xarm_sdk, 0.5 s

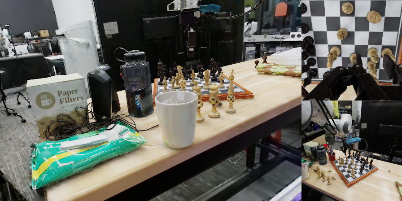R 555 27 169, 3 -2 -100, -83 55 -4, 40. Camera -72 584 266, 83 -46 -33, -51 -85 -9
arm.set_servo_cartesian([555.3, 27.4, 169.4, -177.9, -0.3, -123.4])
arm.set_gripper_position(383)

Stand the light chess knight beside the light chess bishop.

arm.set_servo_cartesian([620.3, 19.3, 167.0, -180.2, -0.2, -124.3])
arm.set_gripper_position(375)
